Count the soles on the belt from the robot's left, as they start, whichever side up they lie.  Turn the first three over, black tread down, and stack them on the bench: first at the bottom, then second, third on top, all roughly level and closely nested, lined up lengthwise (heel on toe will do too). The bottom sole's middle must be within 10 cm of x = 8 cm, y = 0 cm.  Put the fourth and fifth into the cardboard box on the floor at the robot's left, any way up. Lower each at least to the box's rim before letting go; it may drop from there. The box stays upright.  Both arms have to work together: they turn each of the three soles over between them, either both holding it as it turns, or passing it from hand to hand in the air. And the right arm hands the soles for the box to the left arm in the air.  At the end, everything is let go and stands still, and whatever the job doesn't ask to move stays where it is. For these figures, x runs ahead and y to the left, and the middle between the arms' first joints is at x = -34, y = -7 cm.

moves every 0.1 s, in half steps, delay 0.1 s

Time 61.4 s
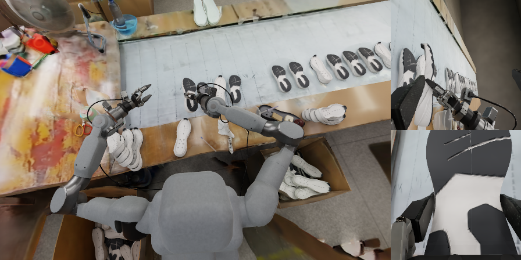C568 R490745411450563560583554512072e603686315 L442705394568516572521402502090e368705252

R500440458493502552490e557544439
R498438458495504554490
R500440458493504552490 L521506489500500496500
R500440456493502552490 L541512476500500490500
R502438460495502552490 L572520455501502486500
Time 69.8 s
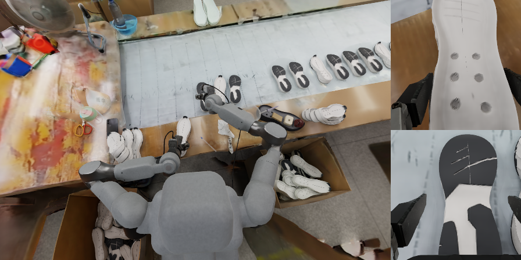C568 R516777431490576564599501514090e590700320 L477767341508580559599499487075e381713280

R505562514 L500500500500500500515
R504556508 L500500498500500500505
R504532504500500498462
R504514500500500498462e496492504
R500502500500500500472e500488504 Le498484510
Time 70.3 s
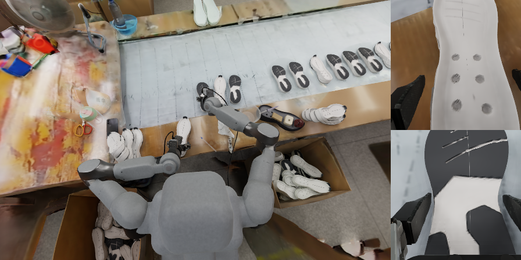C568 R516786433491576564599500514073e586704320 L477767341508580559599500487090e381710281

R502502500500500500481 Le498484510
R502502498500500500481
R502502498500500500481
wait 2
R500474498 L502476500
R500448496 L500452500
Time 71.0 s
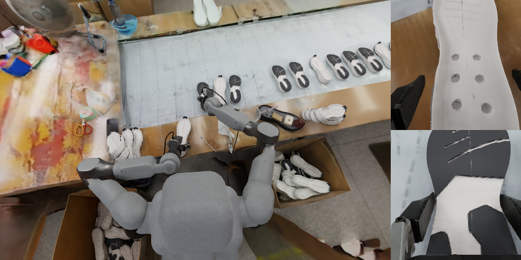C568 R517786433491576564599500514072e586702321 L476766341508580559599500487090e380708282

R496404498 L501422514503500488500
R494376498502500506490 L501408524503498474500
R481368483501500524490 L490418540504492462500e443438439
R471376469500500538490 L490438546504490454500e442444417
R468402456498500546490 L482450547502490454500
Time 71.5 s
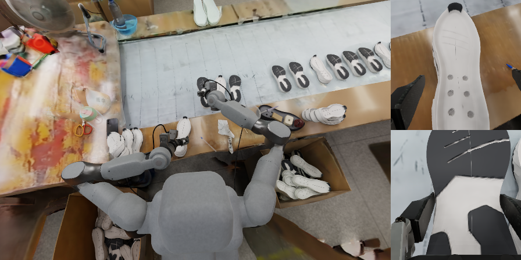C568 R516764429484576563599511513072e595695318 L478750344524577559597478488090e373699275

R460420452497500552490 L480454545500490454500
R464434448495502554490 L480454547500488454500
R467440446495502552490 L480458547500488454500
R464436450495502552490 L482458545500490454500
R464436448495500552490 L478460545500490454500
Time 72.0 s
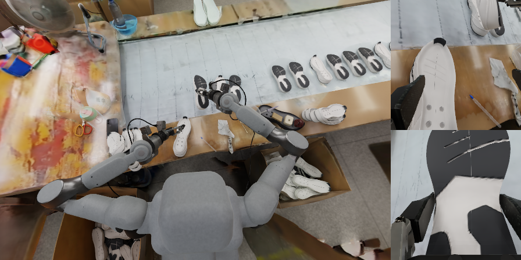C568 R506744416449562560581558509072e611697306 L476736356553558562576436495090e364689255

R468436448495502552490 L478460547500488454500
R468436448495502552490 L478462547500488454500
R466436448495502552490 L482462545500490452500
R468438448495502552490 L480464545498490454500
R469440446495502552490e516540455 L480464545498490454500
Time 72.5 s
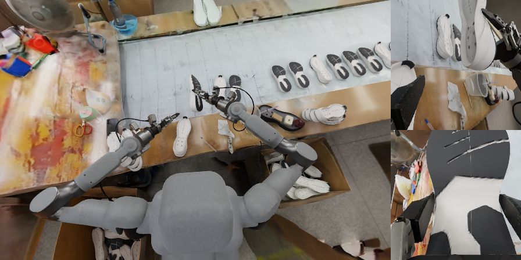C568 R498728403427534559546589505072e619703294 L474724366568531567542409499090e362688248

R469440446495502552490e508544458 L484460545500490452500
R468442448496500550490 L488466541500492456500e508536508
R472444453496500546490 L488468537500492460500e510542508
R480456463496502536490 L488474531500494468500
R483466471497502528490e491538480 L493482524499496476500
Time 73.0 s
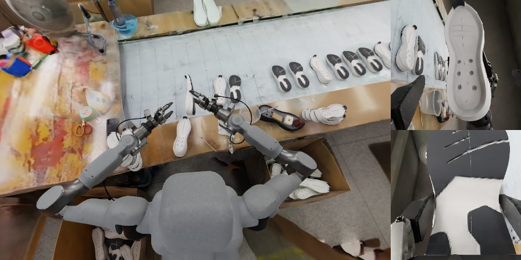C568 R492716393420507560509600501072e621710287 L471714374570506571508400500090e363693249

R489480483499500514490e491530488 L495492514499498486500
R494490494 L500500506
R498492500
R498494500
R498494500
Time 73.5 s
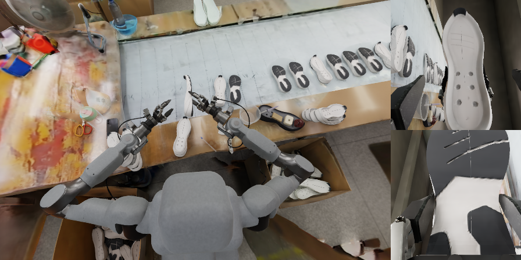C568 R491713390420501560501600500072e620714284 L470713377569500572499400501090e364696251

R498494500
R498496500
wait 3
L524498503
L546496506
L570492505
L578492508
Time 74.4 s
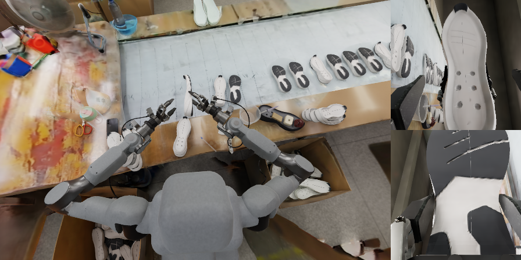C568 R490712390420500560500600500072e620714284 L476713378569500572499400501090e366699254

L576494506502500498500e534566538
L566494507e537566532
L550498506
L540496508
L522500505500500500462
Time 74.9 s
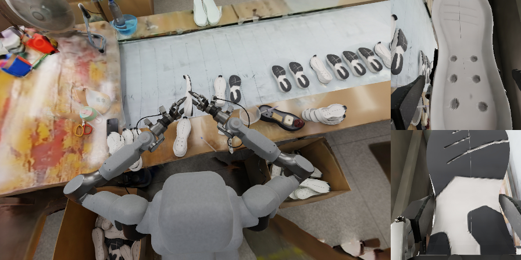C568 R490712390420500560500600500072e620714284 L491712380569499573498400500090e373712263

L508500502500502500462
L498502502500500500471e504512494
R498504498 L498498500500500500478e504514494
R498504498 L498498500500500500478
L498498500500500500479
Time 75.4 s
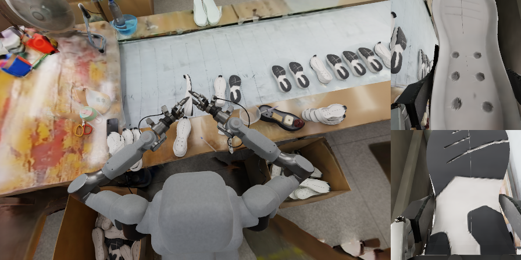C568 R490712390420500560500600500072e620714284 L493712381569499572498400501075e375715264

hold
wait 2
R500502498500500500519
R500502500500500500519
R528502497500500500516 L479500487500500502490
R556502499500500498505 L459506472500500506490
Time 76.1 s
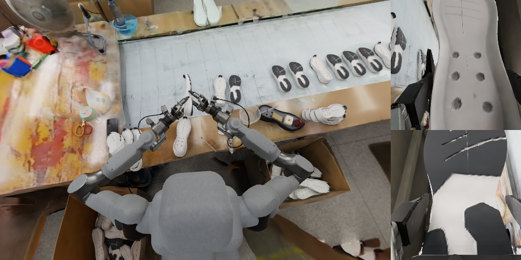C568 R490712389420500559500600500088e620714284 L493712380569499572498400501075e374714263

R583520520499504482500e532478461 L458518460499504522490e468462450
R588536534500504466500e525476471 L472528453498508536490e472458459
R584546552500506456500 L484528455498510544490
R571552562500508450500 L492530458498512548490
R561548563503506448500 L496528460500512548490
